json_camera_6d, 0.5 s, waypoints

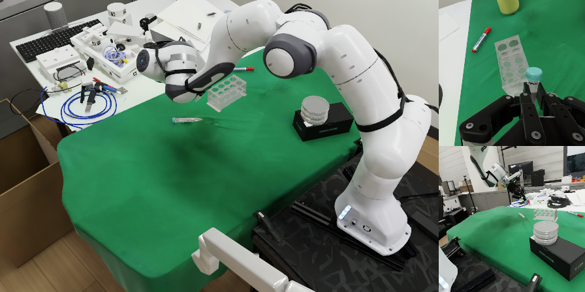R -47 -229 1415, 54 7 84, 48 79 -37, 15. Camera 1053, 1 -68 -74
{"arm": {"position": [-0.047, -0.229, 1.415], "rotation": [0.694, -0.603, -0.394, 0.478, 0.795, -0.374], "gripper": 0.015}}

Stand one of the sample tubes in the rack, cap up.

{"arm": {"position": [0.016, -0.290, 1.449], "rotation": [0.259, -0.741, -0.619, 0.620, 0.619, -0.481], "gripper": 0.000}}
